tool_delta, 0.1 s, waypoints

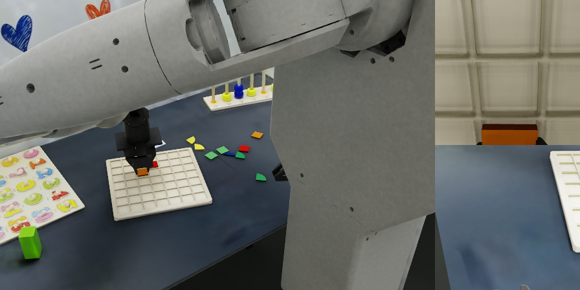R 125 660 823, -91 33 -25, -26 1 97, 10. L -183 755 964, 0 100 1, -97 1 -24, 24. Camera 779, 0 58 81, 100 0 0

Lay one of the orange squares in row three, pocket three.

R500499500500499501501 L499501499501501500513
